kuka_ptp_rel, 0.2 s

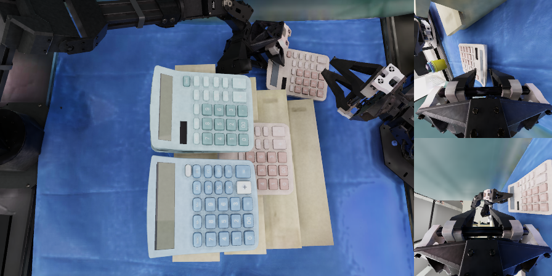R joints 9 5 83 55 -88 88, 124 -222 150, 70 72 2, 1 2 -100, 38. L joints 28 45 -19 -47 43 159, 205 -128 30, -22 -61 -76, 12 75 -64, 36. Camera -142 5 680, 24 4 -97, 1 -100 -4

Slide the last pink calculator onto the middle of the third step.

L: PTP_REL {A1 -0.10, A2 0.10, A3 -0.18, A4 0.10, A5 0.04, A6 -0.17}
